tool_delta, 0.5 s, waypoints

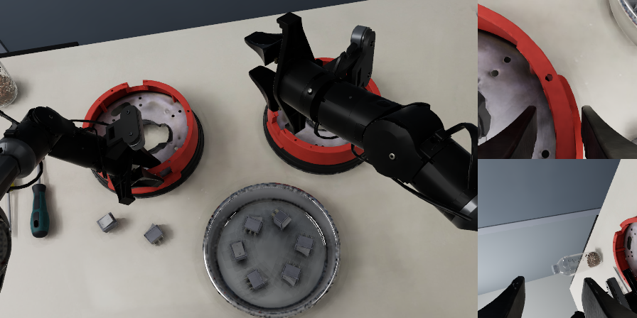R 3 499 384, -62 30 73, 8 95 -31, 44. L -189 789 349, 62 78 3, 23 -14 -96, 34. Camera 852, -4 90 43, 100 4 0

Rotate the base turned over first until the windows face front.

R500500500500500500501 L501498497500501499504
